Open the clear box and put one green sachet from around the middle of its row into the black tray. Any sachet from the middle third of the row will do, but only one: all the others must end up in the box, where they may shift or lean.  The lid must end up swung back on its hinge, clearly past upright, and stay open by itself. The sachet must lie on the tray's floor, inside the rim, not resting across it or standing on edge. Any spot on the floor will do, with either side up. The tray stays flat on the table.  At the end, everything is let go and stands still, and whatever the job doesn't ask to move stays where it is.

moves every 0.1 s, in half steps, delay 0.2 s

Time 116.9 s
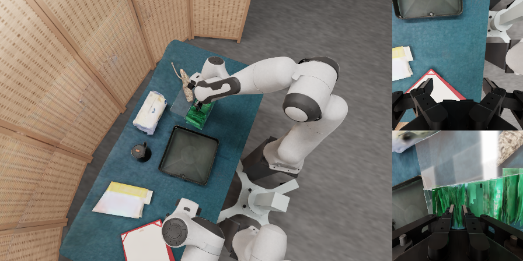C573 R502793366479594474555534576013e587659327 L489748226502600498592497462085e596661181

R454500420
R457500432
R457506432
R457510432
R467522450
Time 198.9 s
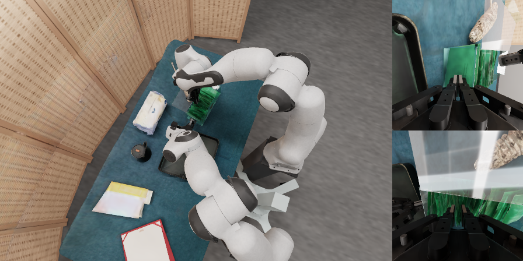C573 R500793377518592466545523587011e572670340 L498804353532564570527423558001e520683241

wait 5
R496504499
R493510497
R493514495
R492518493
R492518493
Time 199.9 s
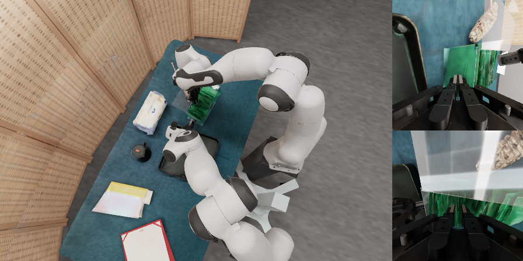C573 R500793377517592465544525586011e572670340 L498804353532564570527423558001e520683241

R490518494
R489516496
R489514496
R489512498
R489510498
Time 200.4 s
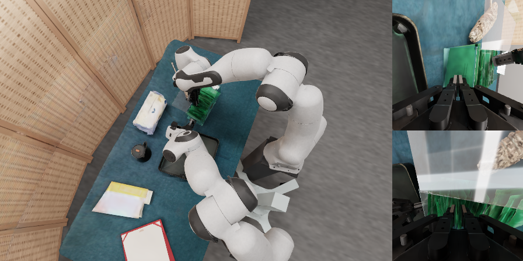C573 R500796376518592464545525586011e571671341 L498804353532564570527423558001e520683241

R491508498
R491506498
R491506498
R493506497
R495506497
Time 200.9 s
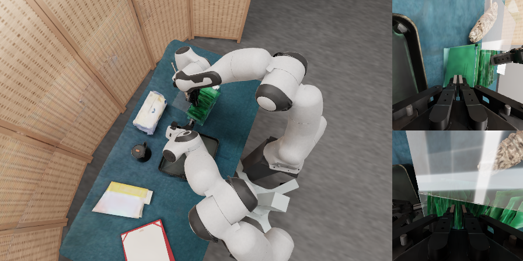C573 R500796376517592464544525586011e571671341 L498804353532564570527423558001e520683241

R498506498
R500506498
R502504498
R502504498
R502504498
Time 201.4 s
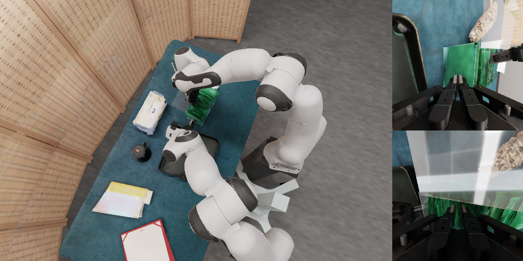C573 R499796376517592465544525586011e570672341 L498804353532564570527423558001e520683241

R502504498
R500500500
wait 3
R503500497
R505500497
R505500497
R505500497
R505500497
R505500497
R505500497
R505500497
R505500497
R505500497
R507500496
R507502494
R507504494
R507506494
R507508494
R505510493
R505510493
R500500500
hold
R500498500
R500496500
R502494502
R502492502
R502490502
R504490501
R504490501
R503488497
R503488495
R504488491
R503488485
R502488481
R502490479
R502490479
R502490479
R502490483
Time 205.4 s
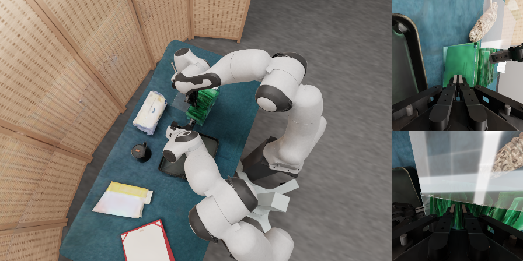C573 R498797375517592466544524586011e570671341 L498804353532564570527423558001e520683241

R503492485
R505492487
R505492487
R506492489
R506492489
R506492489
R506492489
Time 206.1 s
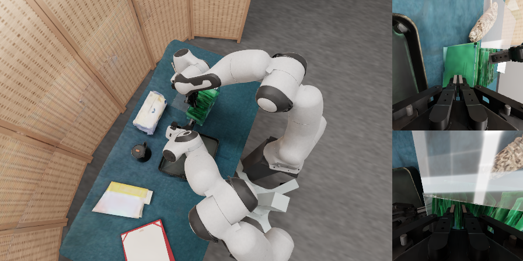C573 R497796374516593466544524586011e570671340 L498804353532564570527423558001e520683241

R505492493
R503494497
R502494500
R502494502
R500496502
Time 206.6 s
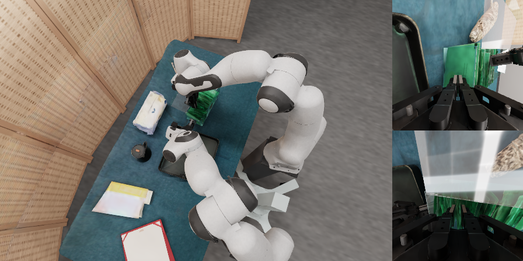C573 R498796372517592466544524586011e571670339 L498804353532564570527423558001e520683241

R500496502
R500496502
R500496502
R500496502
hold
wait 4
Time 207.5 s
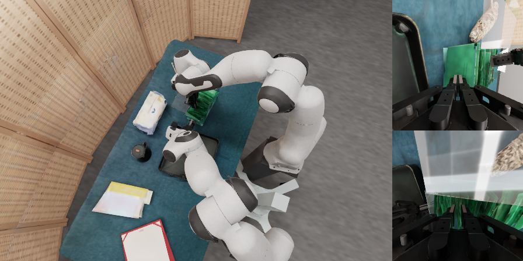C573 R498795372517592466544524586011e571670339 L498804353532564570527423558001e520683241

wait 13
R498504500
R496508501
R496510501
R494510501
R494510501
R494510501
R494510501
R494508501
R494508501
R494506501
R496504501
R496502501
R496502501
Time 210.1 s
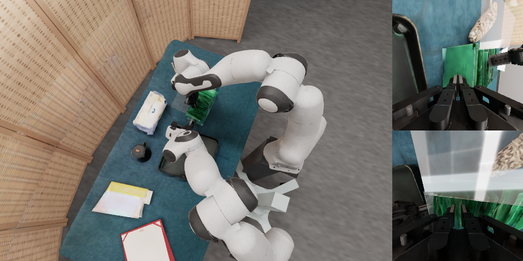C573 R498796372517592465545524586011e571671340 L498804353532564570527423558001e520683241

R496502501
hold
hold
R500502500500500500495
R500502500500500500495
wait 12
R502502502
R503500503
R503502505
R506502509
R506502509
R506502511
R506502511
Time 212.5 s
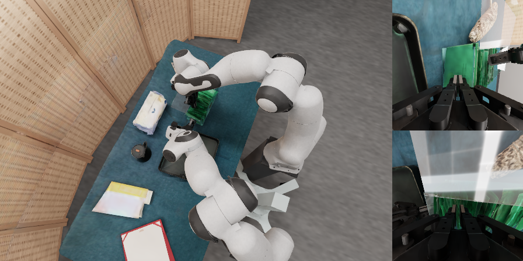C573 R497796372517592465544525586006e570671340 L498804353532564570527423558001e520683241

R506502511 L498496500
R506502511 L498496500
R506502511 L498496500
R506502509 L498496500
R506502509
R506502507
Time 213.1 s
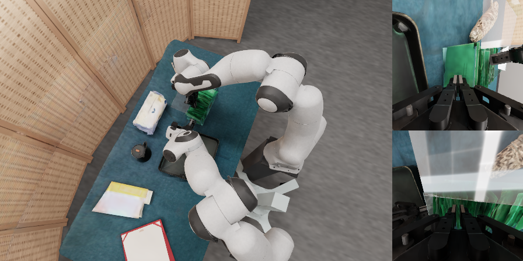C573 R498796373517592465545525586006e570671340 L498804353532564570527423558001e520683241

R506502507
R505502505
R503502505
R503502505
R503502503
R503502503
R503502503
R503502503500498500490
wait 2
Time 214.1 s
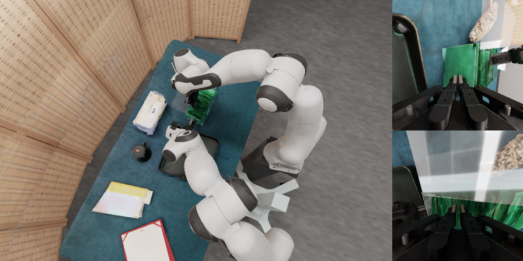C573 R498796374517592465545525586006e571671340 L498804353532564570527423558001e520683241

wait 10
R502498502
R502494502
R503490503
R503484503
R503478505
R503474505
R505472505
R505466503
R504460499
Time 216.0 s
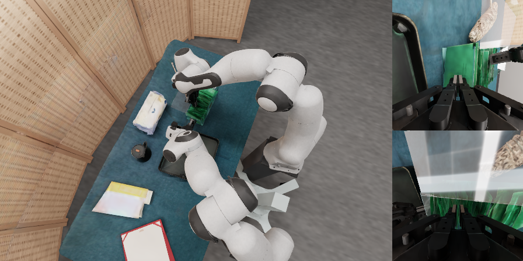C573 R498796375516592465545525586005e571671341 L498804353532564570527423558001e520683241

R503460497
R505460495
R505464493
R507466492
R507466492
